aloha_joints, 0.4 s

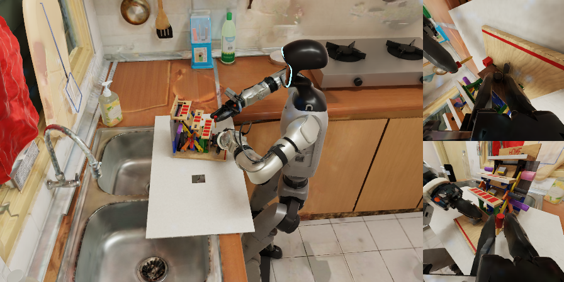R joints -20 -77 43 -22 64 -7 9, 307 -88 91, 66 73 -17, 74 -67 -1, 13. L joints -53 55 -66 -21 40 -1 -33, 300 -1 49, 47 -61 -63, -2 71 -70, 15. Camera 143 1033 919, 12 -76 -64, -99 -16 0
[-0.932, 0.956, -1.145, -0.364, 0.704, -0.025, -0.570, 0.21, -0.355, -1.345, 0.750, -0.377, 1.120, -0.117, 0.161, 0.17]

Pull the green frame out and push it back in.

[-0.964, 0.931, -1.142, -0.278, 0.685, -0.061, -0.554, 0.00, -0.355, -1.345, 0.750, -0.377, 1.120, -0.117, 0.161, 0.00]
